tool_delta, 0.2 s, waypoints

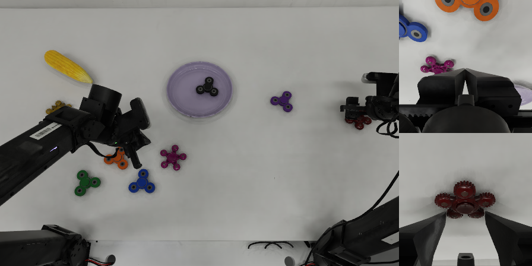R 450 684 371, 3 90 44, -100 0 8, 54. L -147 653 266, 45 87 19, -40 1 92, 0. Camera 700, -1 91 41, 100 1 0

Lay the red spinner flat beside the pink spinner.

R500500500500500500484 L500500500500500500500
